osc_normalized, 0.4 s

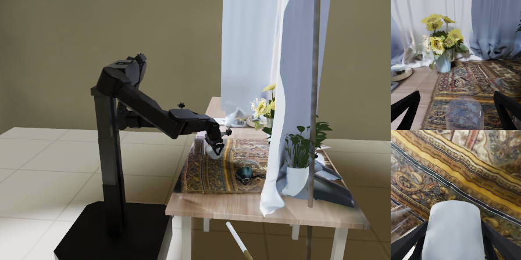R 494 -22 70, 10 28 -96, 48 -86 -20, 68. L 372 215 174, 100 4 9, 5 -100 -5, 99. Camera 558 -1765 825, -9 93 -34, 100 10 0

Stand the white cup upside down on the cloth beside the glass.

[-0.226, -0.109, -0.026, -0.236, 0.499, -0.346, -0.05, 0.000, 0.000, 0.000, 0.000, 0.000, 0.000, -1.00]
